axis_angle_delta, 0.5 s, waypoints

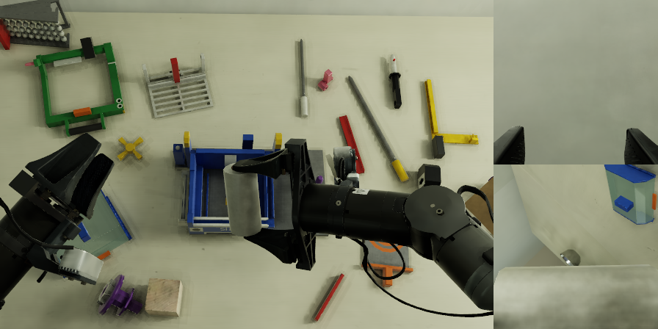R 227 -24 253, 25 87 -42, -70 -14 -70, 90. L 249 157 320, 81 -58 9, 10 -1 -99, 60. Camera 3 2 849, 42 -3 -91, 0 -100 4

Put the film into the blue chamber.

right position: -0.9 0.2 -0.5; rotation: 0.10 0.79 0.61 2.8; gripper: 4.9
left position: -0.7 -5.5 -2.1; rotation: 0.71 -0.40 -0.58 24.2; gripper: 5.7
